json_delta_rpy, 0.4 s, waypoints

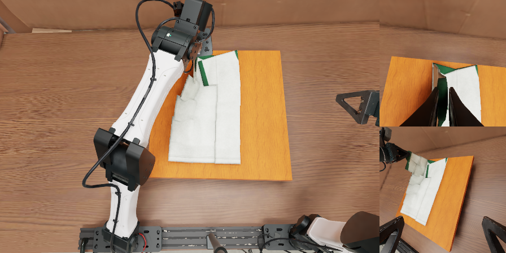R 291 -310 336, 58 53 -62, 25 -84 -48, 97. L 522 32 239, 60 -12 -79, 1 -99 16, 11. Camera 45 32 888, 33 3 -94, -2 -100 -4

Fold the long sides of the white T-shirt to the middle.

{"right": {"position": {"x": 0.1, "y": 0.1, "z": 0.2}, "grip": 1.00}, "left": {"position": {"x": 0.2, "y": -55.5, "z": -32.7}, "rotation": {"roll": 9.9, "pitch": -5.0, "yaw": 1.7}, "grip": 0.00}}
